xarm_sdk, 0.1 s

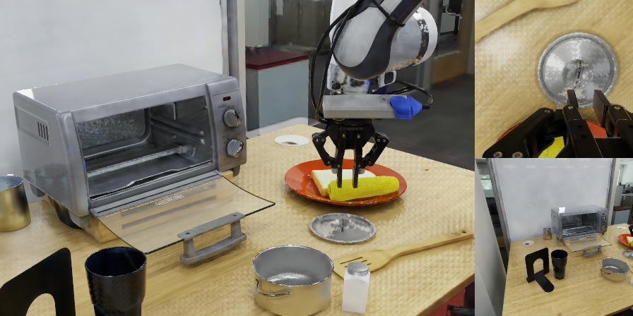R 401 -242 99, -1 -1 -100, 95 31 -1, 24. Camera 234 798 519, 32 -88 -34, -94 -34 0
arm.set_servo_cartesian([400.7, -242.3, 99.5, -179.5, 0.4, 107.9])
arm.set_gripper_position(231)

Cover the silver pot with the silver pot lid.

arm.set_servo_cartesian([406.1, -245.4, 97.5, -179.9, 0.2, 105.2])
arm.set_gripper_position(232)
